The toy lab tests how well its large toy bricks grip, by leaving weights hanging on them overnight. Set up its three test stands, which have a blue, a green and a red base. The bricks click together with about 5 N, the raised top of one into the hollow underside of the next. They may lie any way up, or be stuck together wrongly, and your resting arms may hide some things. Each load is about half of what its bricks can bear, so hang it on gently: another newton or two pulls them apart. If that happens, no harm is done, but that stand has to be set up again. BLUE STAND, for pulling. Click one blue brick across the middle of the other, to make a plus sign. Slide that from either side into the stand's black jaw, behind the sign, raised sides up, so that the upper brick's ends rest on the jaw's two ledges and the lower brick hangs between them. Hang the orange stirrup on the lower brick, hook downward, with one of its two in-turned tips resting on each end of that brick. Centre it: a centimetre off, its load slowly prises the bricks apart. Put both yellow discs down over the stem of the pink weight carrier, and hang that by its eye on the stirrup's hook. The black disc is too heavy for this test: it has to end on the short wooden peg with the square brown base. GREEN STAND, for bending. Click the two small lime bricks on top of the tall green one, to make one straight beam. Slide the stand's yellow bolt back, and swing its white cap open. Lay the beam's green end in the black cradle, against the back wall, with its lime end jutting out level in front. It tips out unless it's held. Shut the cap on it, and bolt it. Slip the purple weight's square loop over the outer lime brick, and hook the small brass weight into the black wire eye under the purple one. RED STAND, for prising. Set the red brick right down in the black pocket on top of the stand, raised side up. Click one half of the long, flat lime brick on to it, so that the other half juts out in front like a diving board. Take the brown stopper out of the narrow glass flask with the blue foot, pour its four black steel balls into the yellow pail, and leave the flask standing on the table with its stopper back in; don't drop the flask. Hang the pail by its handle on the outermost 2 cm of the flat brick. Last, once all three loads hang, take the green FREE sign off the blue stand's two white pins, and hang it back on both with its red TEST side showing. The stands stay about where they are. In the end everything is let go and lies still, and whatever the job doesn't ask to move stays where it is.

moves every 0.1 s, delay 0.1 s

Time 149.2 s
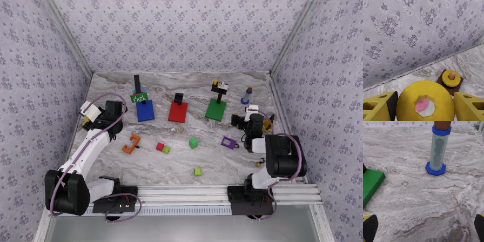C560 R582722391511538592599496490093 L394690364424545546550495587054

L498515476496493506490
L502516476496494506490
L502515477497494506490
L499506482499494506490
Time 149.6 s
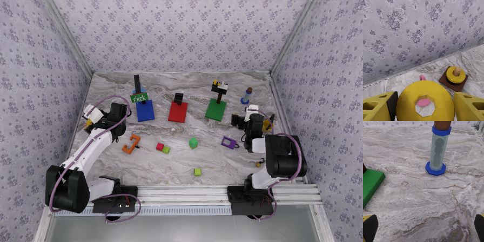C560 R582722391511538592599496490093 L397694362422544544548497588054

L496498486500495505490
L498499487500495505490
L502503488500496505490
L506507490499497506490
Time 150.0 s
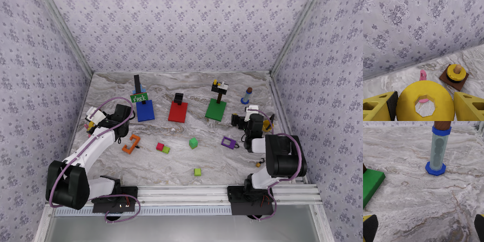C560 R582722391511538592599496490093 L399697361421544543546496589054

L506505490500497506490
L503502489500497506490
L501499489501497506490
L500496489501497506490
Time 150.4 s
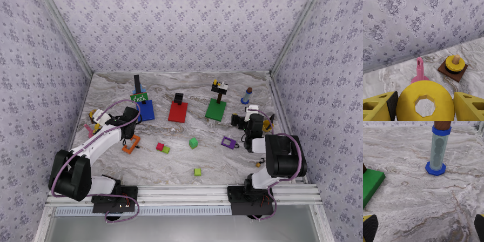C560 R582722391511538592599496490093 L403701361421544543546496589054

L500496490500497507490
L499495490500497507490
L499495490500498507490
L498494490500498507490
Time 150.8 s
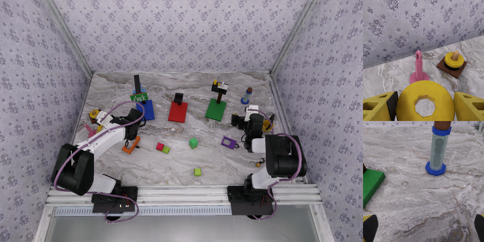C560 R582722391511538592599496490093 L405703361421543543545495589054

L496492491499499507490
L494491491499498507490
L493490491499499507490
L493489491498499507490
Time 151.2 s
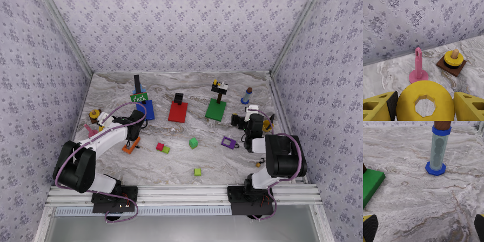C560 R582722391511538592599496490093 L406704361420543543545494589054

L493490492498499507490
L493490492498499507490
L493490492498499507490
L493490492498499507490
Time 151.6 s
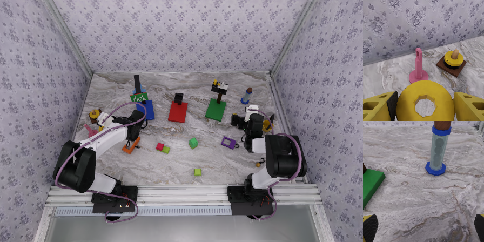C560 R582722391511538592599496490093 L406704361420543543544494589054

L493490492497499507490
L493490492497500508490
L493490492497500508490
L493490492497500507490
L493490491497499507490
L493490491497499507490
L493490492497500507490
L494491492497500507490
L494491492498500507490
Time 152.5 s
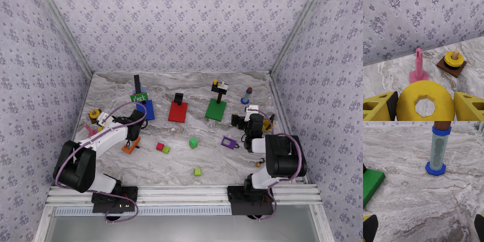C560 R582722391511538592599496490093 L406704361420542543544494589054

L494490492498500507490
L493491492498500507490
L493491492497500507490
L493491492498499507490
L493491492498499507490
L493491492498500507490
L493490492497500507490
L493490492497500507490
L492498491497499504490
L490506490496498502490
L477498485493497503490
L465489480491496505490
L458482479491496504490
L460478482494498502490
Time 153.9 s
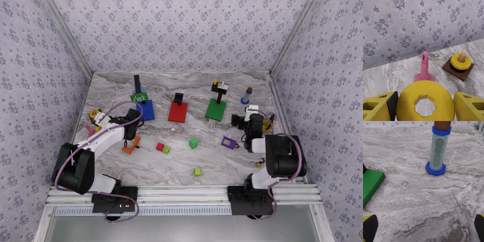C560 R582722391511538592599496490093 L401703359418544538541497591054

L466481488495501502490
L469486492494502502490
L473490498495503503490
L476492502497503503490
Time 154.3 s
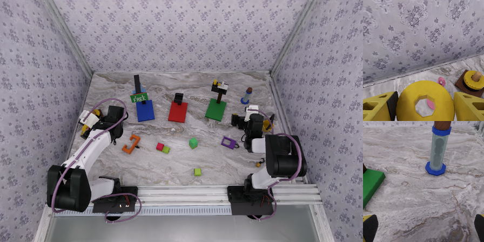C560 R582722391511538592599496490093 L389696357418544535538498592054

L484499502496503503490
L491503500496503503490
L491504502497502503490
L487506503498501503490
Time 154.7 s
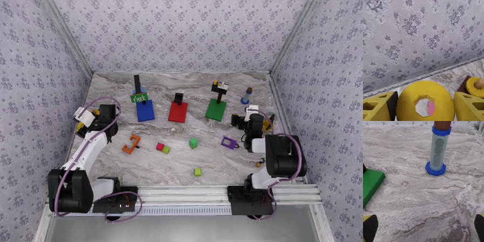C560 R582722391511538592599496490093 L385695359418544536541501591054

L484510507499500503490
L485513510500501503490
L487516512501501503490
L488515512502501503490
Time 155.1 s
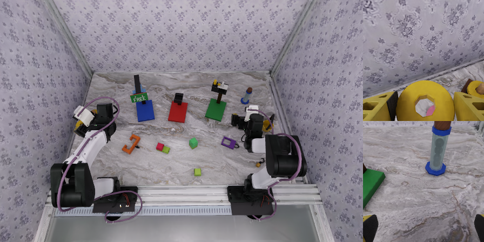C560 R582722391511538592599496490093 L381699363417543536541503591054

L490510507502501503490
L495504503502502502490
L500500500502502502490
L498503500
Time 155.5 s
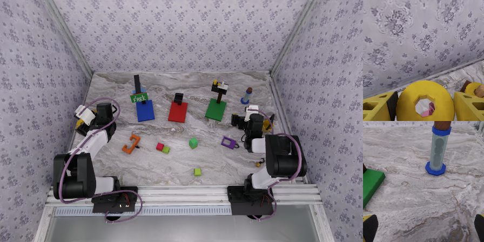C560 R582722391511538592599496490093 L380702366417541538543503590054

L497508499501500502490
L495511499
L495511498
L495505499503500501490
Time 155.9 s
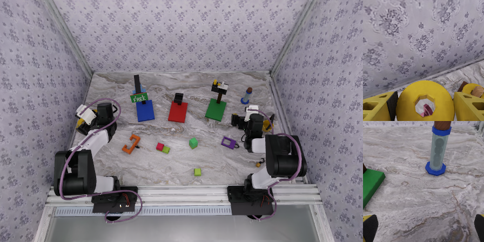C560 R582722391511538592599496490093 L380704369417540539543503590054

L496501500506500501490
L495499501507500501490
L495500499505499501490
L496501497503499501490
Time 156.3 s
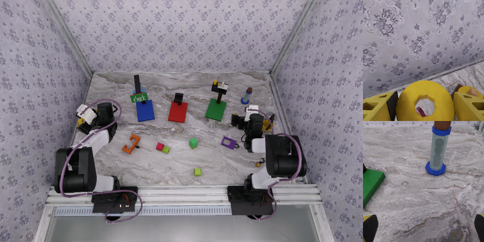C560 R582722391511538592599496490093 L380703371417538542544497590054

L496502495
L496502493
L496502493
L496503492
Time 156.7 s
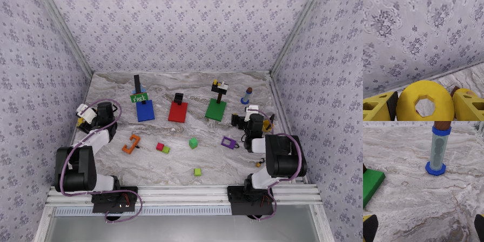C560 R582722391511538592599496490093 L380703371417537542544496590054

L496503492
L496503492
L496503492
L496503492
L496502493
L497499496
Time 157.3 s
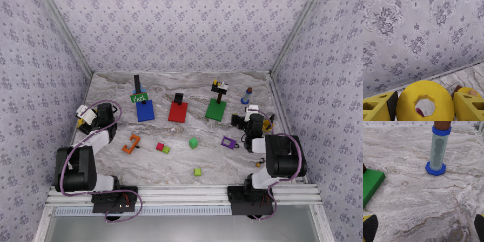C560 R582722391511538592599496490093 L379704370417537542544497590054

L499496498
L499496499
L499496499
L499496499
L499497499
L500497499
L500496498
L500497498
L500497498
L499497498
L499497498
L500497498
L500497498
L500497498
L500497498
L500497498
L500497499
L500496499
L499496499
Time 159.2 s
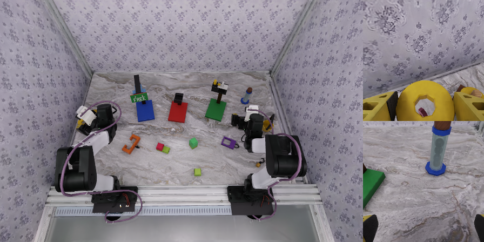C560 R582722391511538592599496490093 L379705370417537541543497590054

L500496499
L500496499
L499496499
L500496499
L500497499
L500497499
L499497499
L499496499
L500496500
L500496500
L499496500
L500496500
L500496500
L500496500
L500496500
L499496500
L499496500
L500497500
L500498500
L500498500
L499498500
L499498500
L500498500
L500498500
L499498500
L499501500500501499490
L498504500499502498490
L499505500499502498490
L499507500498503497490
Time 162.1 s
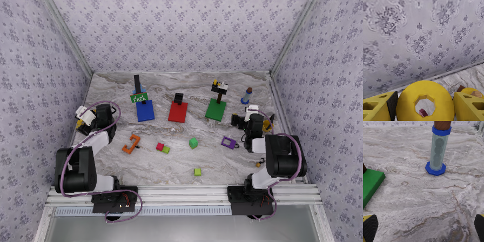C560 R582722391511538592599496490093 L378705369417538541544497590054

L500508500498504497490
L499507500498503497490
L500505501499502498490
L501502502
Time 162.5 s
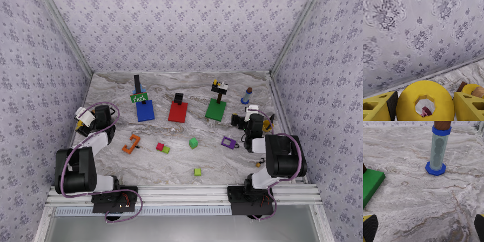C560 R582722391511538592599496490093 L378707369419540542545498589054

L501502501
hold
L501501501
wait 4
L501505501
L501509501500500501490
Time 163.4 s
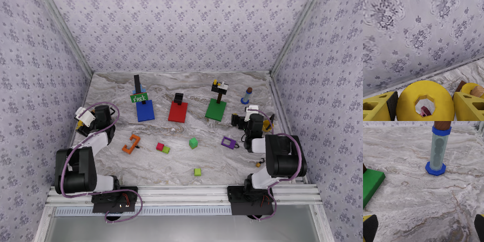C560 R582722391511538592599496490093 L378707369419541543546497589054

L500508501
L500510502500499502490
L501512503
L501513502498499503490
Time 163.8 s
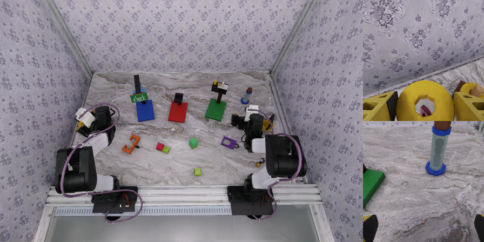C560 R582722391511538592599496490093 L378708369419540544546496589054

L500513500498498503490
L500512500499497504490
L500511500499497504490
L500508500499498503490
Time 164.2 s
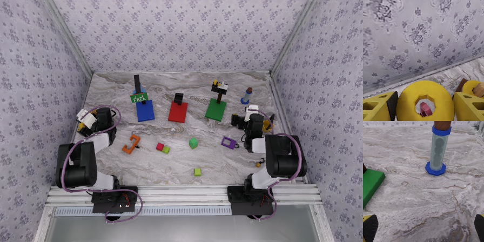C560 R582722391511538592599496490093 L378711370419539543545497589054

L501505500499498503490
L501503499499498503490
L501504499498499503490
L501505499498499502490
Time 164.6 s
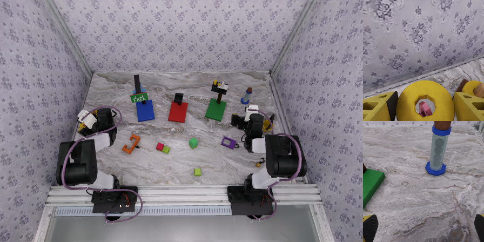C560 R582722391511538592599496490093 L378712370418538543545496589054

L501505499498499502490
L501505499498499502490
L501505499498499502490
L501505499497499502490
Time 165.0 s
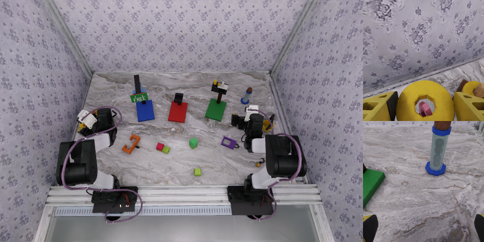C560 R582722391511538592599496490093 L378712370418538543545496589054

L501505499497499502490
L501505499497499502490
L501505499497499502490
L501505499497499502490
L501505499498499502490
L501505499
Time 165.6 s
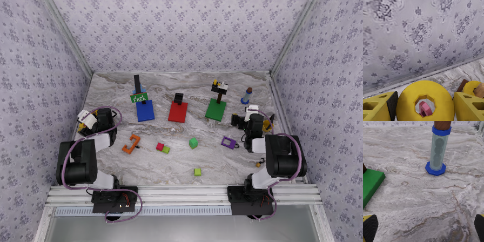C560 R582722391511538592599496490093 L378712370418538542545497589054

L501503499
hold
hold
hold
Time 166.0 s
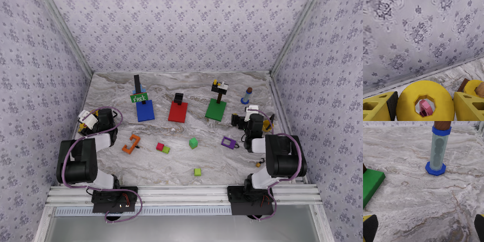C560 R582722391511538592599496490093 L378713370417537542545498590054

L501502499
L500502499
hold
L500504500
